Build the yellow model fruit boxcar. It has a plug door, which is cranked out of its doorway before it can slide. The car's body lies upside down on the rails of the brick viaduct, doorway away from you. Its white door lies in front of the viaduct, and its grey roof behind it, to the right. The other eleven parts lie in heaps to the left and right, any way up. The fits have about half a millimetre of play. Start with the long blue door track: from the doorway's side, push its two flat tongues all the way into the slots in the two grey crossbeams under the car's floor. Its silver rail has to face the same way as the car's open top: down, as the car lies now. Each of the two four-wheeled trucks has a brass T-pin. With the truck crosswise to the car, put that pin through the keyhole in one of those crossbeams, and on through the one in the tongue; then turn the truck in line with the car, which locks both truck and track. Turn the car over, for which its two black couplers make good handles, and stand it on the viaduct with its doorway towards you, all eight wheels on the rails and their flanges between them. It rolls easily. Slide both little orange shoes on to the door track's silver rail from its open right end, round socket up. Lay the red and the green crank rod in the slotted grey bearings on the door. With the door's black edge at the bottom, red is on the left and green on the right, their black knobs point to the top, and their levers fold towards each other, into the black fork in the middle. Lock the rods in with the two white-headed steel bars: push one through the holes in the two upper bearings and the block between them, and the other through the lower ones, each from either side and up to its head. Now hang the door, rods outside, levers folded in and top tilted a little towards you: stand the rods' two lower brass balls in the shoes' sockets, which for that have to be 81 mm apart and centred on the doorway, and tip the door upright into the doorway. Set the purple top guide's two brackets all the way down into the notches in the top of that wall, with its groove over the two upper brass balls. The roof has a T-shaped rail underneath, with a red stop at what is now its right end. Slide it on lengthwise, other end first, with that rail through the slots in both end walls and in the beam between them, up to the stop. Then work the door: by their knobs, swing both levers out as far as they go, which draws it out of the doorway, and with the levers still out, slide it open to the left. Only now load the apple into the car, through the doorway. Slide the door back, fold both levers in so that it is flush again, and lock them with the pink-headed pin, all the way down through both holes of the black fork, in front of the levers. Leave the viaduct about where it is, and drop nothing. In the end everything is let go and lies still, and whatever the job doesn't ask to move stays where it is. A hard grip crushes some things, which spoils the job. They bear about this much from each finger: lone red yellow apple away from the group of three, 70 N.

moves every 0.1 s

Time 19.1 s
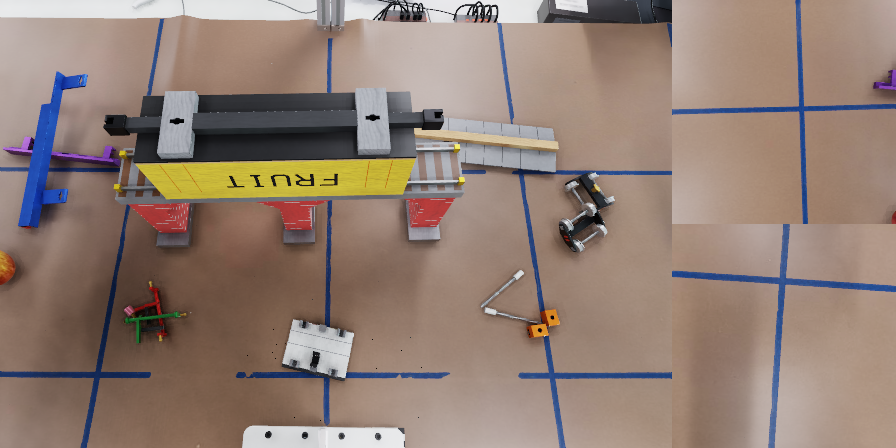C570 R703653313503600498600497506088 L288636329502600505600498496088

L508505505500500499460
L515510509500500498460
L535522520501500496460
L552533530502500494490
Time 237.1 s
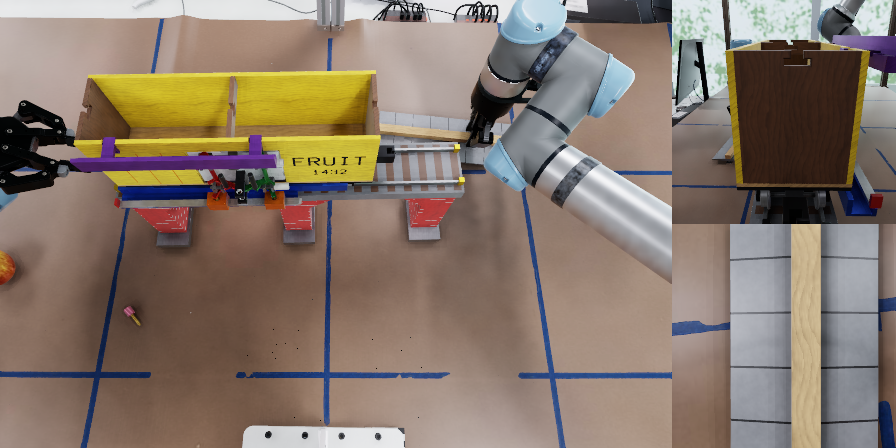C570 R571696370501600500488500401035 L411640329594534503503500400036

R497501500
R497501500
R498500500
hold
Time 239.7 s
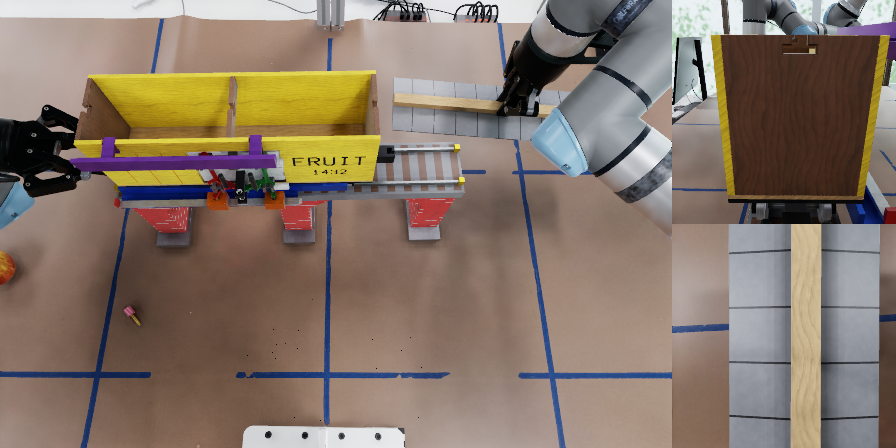C570 R573655361496600507494507400019 L418643329594534503503500400036

R505391449504500502490
R502393445503501501490
R495396441499500499490
R490400438496499497490
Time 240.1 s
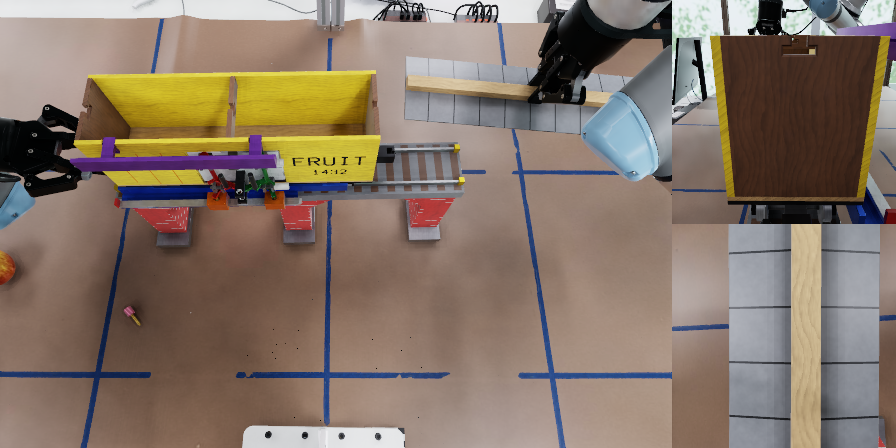C570 R573632350495599510494509401019 L418643329594534503503500400036

R482413441493495495490
R476426445490492494490
R473450459492492495490
R472469471493494496490
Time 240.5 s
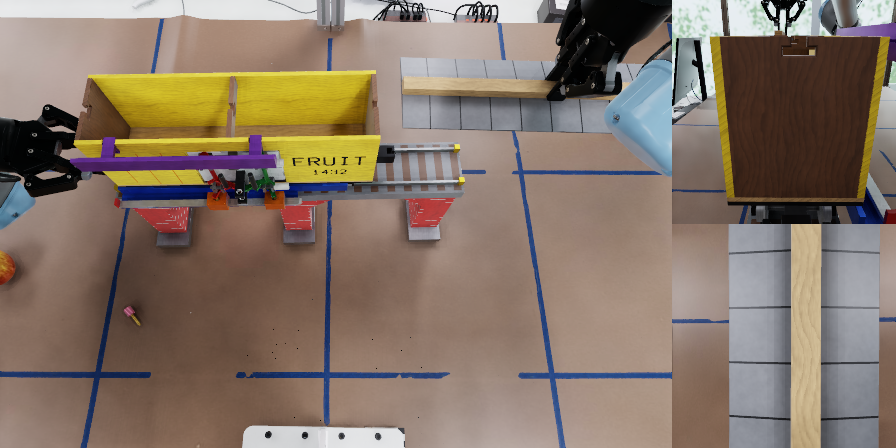C570 R568611335499600503499503400019 L418643329594534503503500400036

R476484483496496497490
R479494490498497498490
R486498495
R492500498
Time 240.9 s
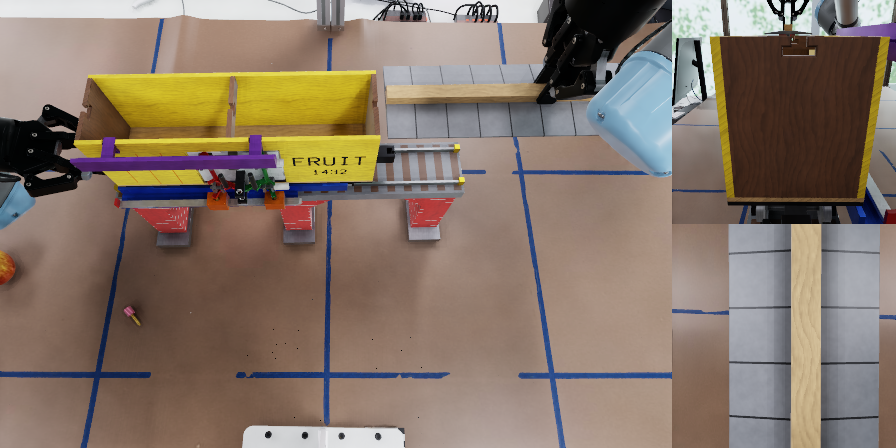C570 R562608332501600500502500400019 L418643329594534503503500400036

R496500499
R498500500
hold
hold
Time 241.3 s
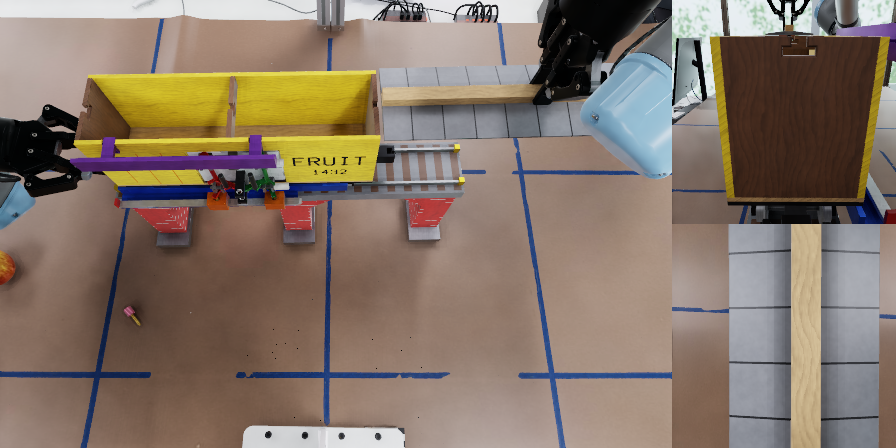C570 R562608332501600500503500400019 L418643329594534503503500400036

hold
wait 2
L500500500500500500464
L500500500500500500464
L500500500500500500464
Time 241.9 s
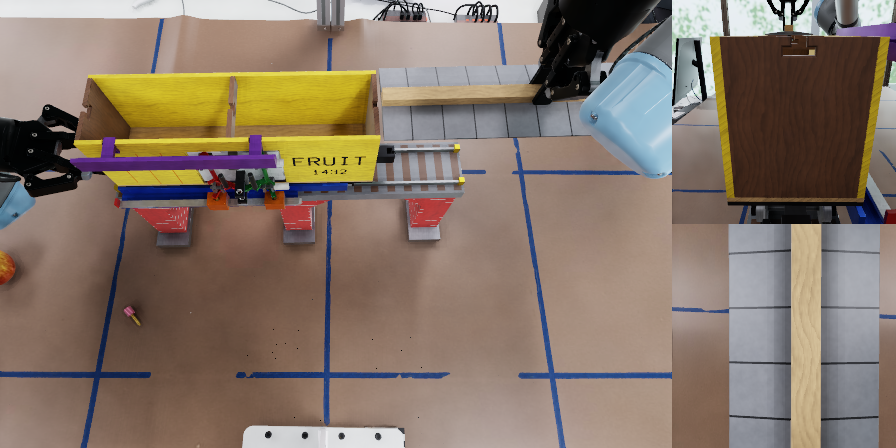C570 R562608332501600500503500400019 L418643329594534503503500400029

hold
L500500500500500500479
L500500500500500500479
L500501500500500500479
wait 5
R499501500
R499501500501500501490
hold
hold
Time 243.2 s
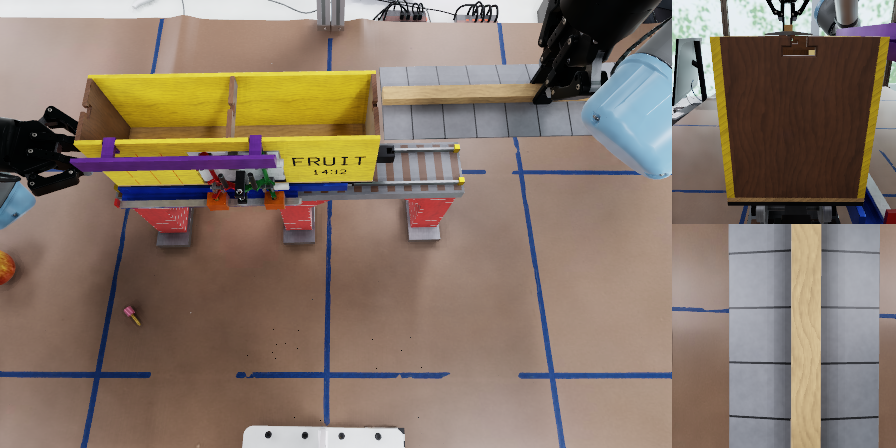C570 R562608332501600501503501400019 L418643329594534503503501400021

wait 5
R499500500
R499500500
R497500500
R496500500
R495500500
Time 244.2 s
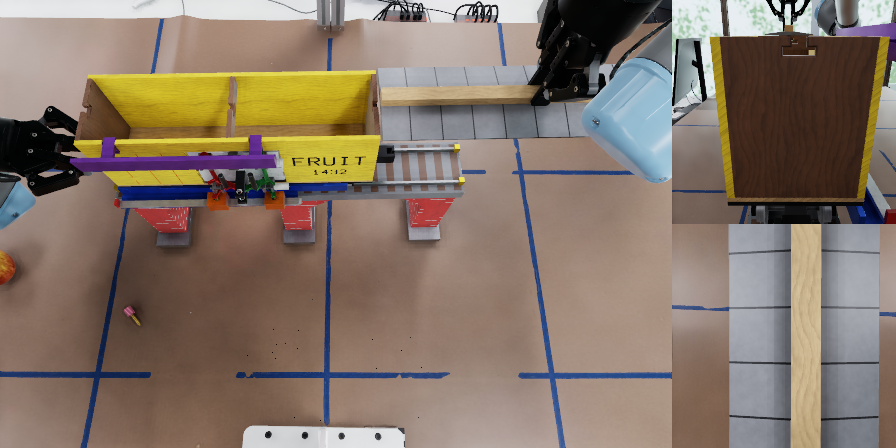C570 R561609332500600501503501400019 L418643329594534503503501400021

R494499500
R494499500
R494499500
R494499500
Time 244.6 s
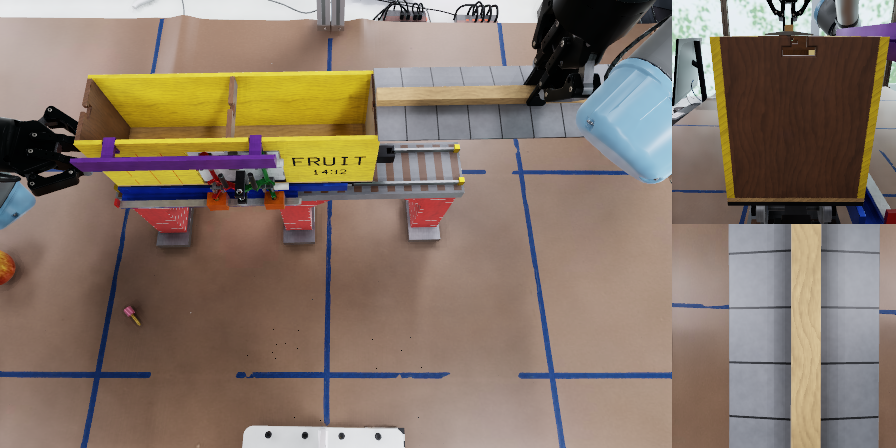C570 R560609332500600501503501400019 L418643329594534503503501400021

R494500500
R493500500
R492500500
R492500500
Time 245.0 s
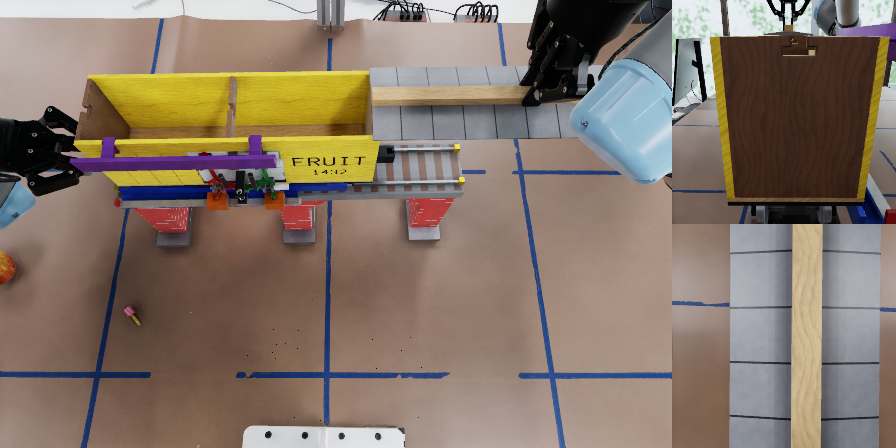C570 R558609332500600501503501400019 L418643329594534503503501400021

R492499500
R494499501
R496499501
R498499501
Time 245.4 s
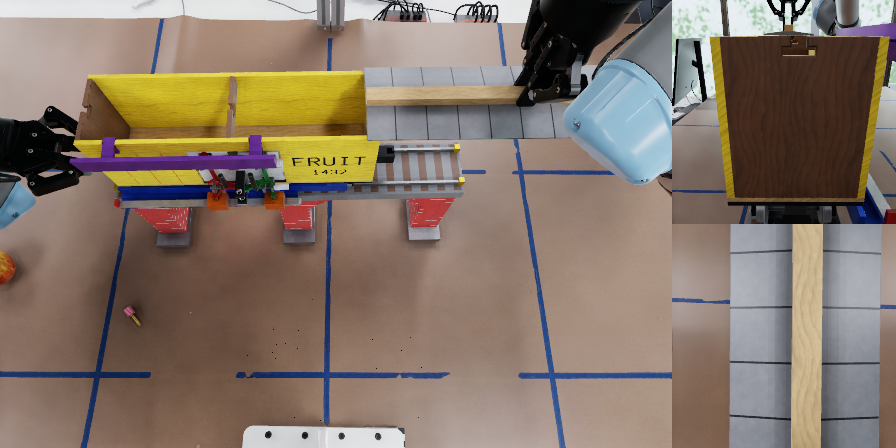C570 R557609332500600501503501400019 L418643329594534503503501400021

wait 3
R493500500
R486500500
R474500499
R464500499
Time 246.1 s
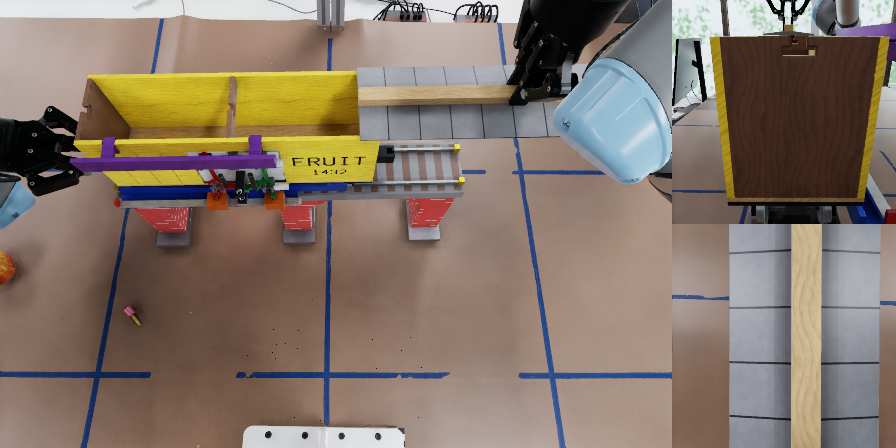C570 R554609332501600501503501400019 L418643329594534503503501400021

R457500498
R452500498
R450501498
R449500498
